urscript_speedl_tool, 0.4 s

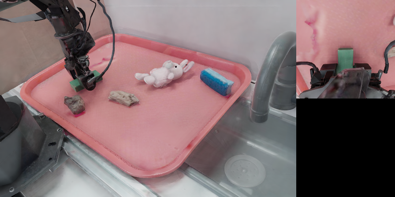R -185 283 450, 0 100 -2, 60 -1 -80, 28. Camera 310, -10 62 78, 99 16 0

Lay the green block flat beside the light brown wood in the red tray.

speedl(in_tool([0.013, 0.027, 0.002, -0.01, -0.02, 0.71]), a=5)
rq_move(255)
